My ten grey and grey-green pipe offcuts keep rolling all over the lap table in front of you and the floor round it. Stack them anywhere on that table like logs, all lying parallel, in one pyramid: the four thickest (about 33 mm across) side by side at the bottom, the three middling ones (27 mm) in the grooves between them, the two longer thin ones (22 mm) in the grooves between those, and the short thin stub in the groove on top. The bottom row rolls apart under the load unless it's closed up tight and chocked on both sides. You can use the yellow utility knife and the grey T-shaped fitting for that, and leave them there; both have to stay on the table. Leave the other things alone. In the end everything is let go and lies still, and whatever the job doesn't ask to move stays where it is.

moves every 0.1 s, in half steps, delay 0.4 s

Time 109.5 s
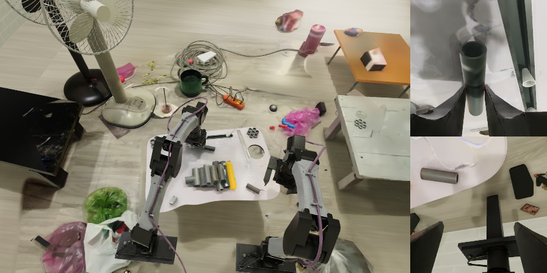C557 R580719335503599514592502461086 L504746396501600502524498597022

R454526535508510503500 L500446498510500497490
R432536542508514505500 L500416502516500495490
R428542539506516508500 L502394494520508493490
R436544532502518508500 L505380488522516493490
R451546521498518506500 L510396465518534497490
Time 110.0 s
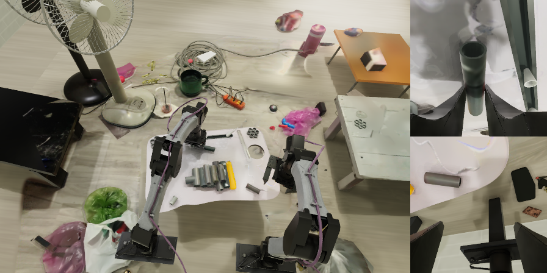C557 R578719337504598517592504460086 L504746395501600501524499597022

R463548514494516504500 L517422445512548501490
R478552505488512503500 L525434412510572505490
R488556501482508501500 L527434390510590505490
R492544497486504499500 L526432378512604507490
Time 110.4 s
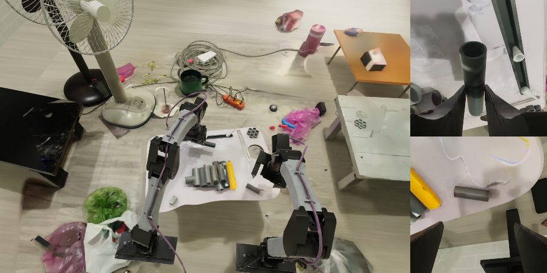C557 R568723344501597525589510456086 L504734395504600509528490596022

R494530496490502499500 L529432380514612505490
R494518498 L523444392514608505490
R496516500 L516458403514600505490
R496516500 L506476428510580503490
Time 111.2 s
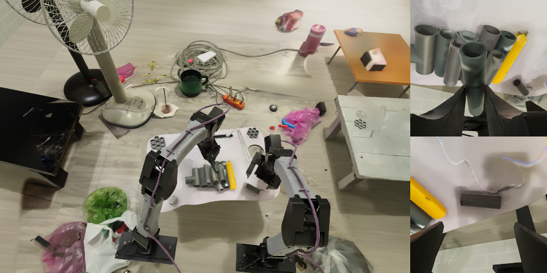C557 R565730346500598519586509450086 L514721366507599510592490537022

L499504490500510500490
L500502492
L500502492
L500502492
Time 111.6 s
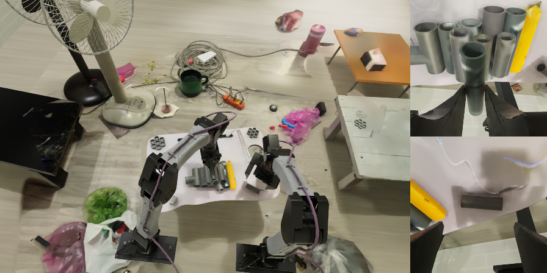C557 R564732346501598518586508450086 L514722361506599508599493515022

L500502492
L500498494
L500494498
L502492498
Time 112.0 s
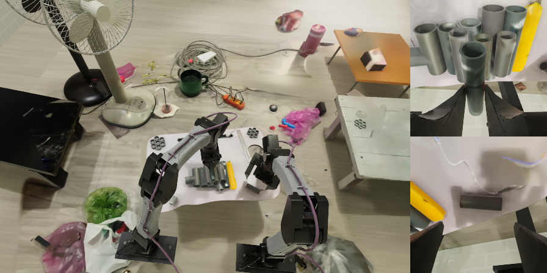C557 R564732346501598517586507450086 L514723361506600508599493512022

L502492498
L502492500
L502490500
L500490500
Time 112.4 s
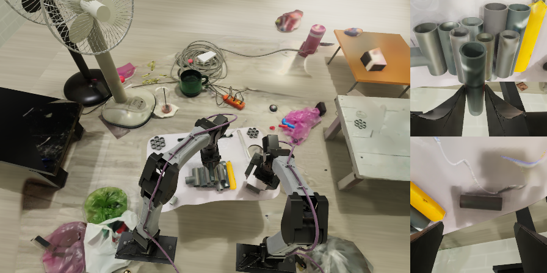C557 R564732346501599517586507450086 L514724360505600507599494512022

L500492500
hold
hold
hold
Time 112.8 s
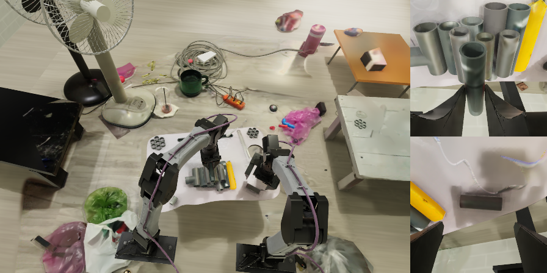C557 R564732346501599517586507450086 L514724360506600508599494512022

hold
R496520498494500500500 L502522498492498504490
R492538495488500501500 L504540494486498507490
R494534494488500501500 L504540494486498507490
R496518496494502500500 L504536496488500507490
L504526496490500505490
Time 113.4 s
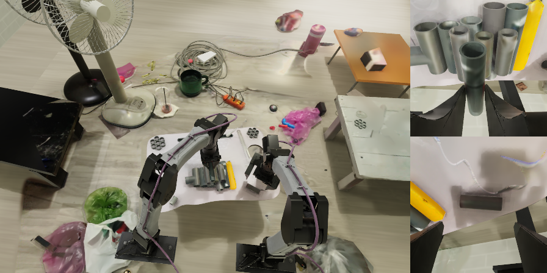C557 R564732346501599517586507450086 L514723360506599508599493512022

L502520498492498504490
L502520498492498504490
L502520500494498504490
L504514502
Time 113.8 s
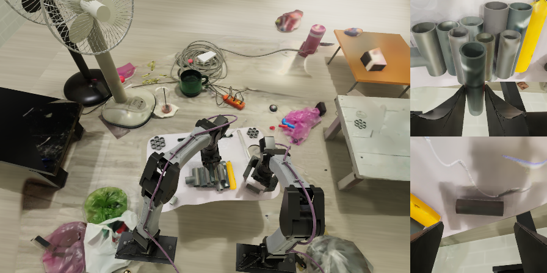C557 R563737345501599511587504450086 L514725360505600506599494512022

R500512500494500500500 L504514502496498502490
R498526498490500501500 L504516502496500502490
R498528498490500501500 L502516502
R498524500490500501500 L500516502496500502490
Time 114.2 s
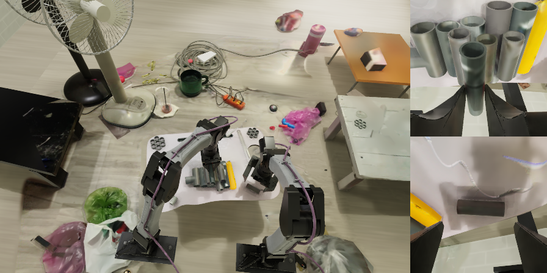C557 R563737345501599511586505450086 L514727359504600503599496512022

R500520502492500500500 L500512502
R500520504492500500500 L502510502498500502490
R498516506 L500510502
R499510510498500500500 L500508502
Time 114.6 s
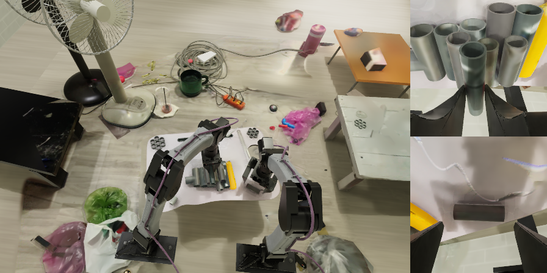C557 R563741344501600507586502449086 L514730359502600501599498512022

R499508510498500500500 L500508502498500502490
R500512508496500500500 L500510500
R501510510496500500500 L500512502
R501504514 L500508500
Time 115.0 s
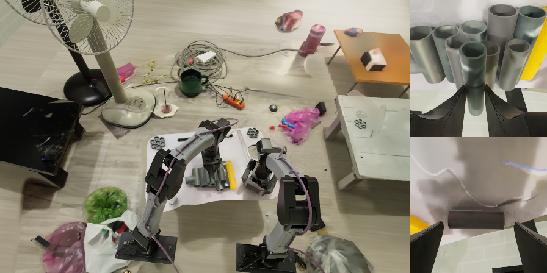C557 R563745343501600502586500449086 L514732359501600499599499512022

R499498516 L500504498
R499492518 L498504498
R499492518 L498504498
R499492518 L498504498
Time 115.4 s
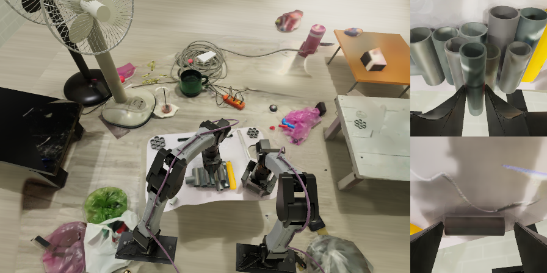C557 R563747342501600498586498449086 L514733359501600498599500512022

R499492518 L498504498
R501494516 L498504498
R501496510 L498504498
R500498504 L498504498
L498504498
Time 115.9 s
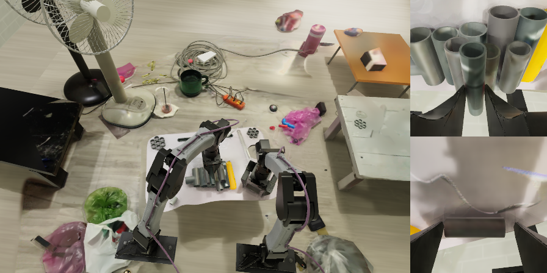C557 R563747343501600498586498449086 L514733359501600498599500512023

L498504498
hold
hold
hold
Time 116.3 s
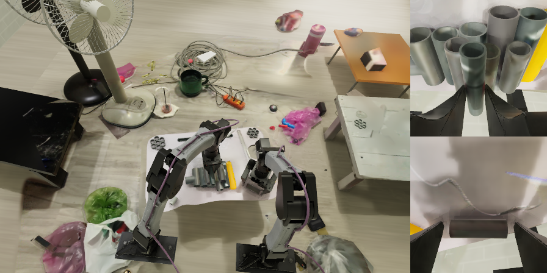C557 R563747344501600499586498449086 L514733359501600498599500512023

hold
R500500500500500500460 L500500500498500500517
R500500500500500500460 L500500500498500500517
R500500500500500500460 L500500502500500500515
R500500500500500500460
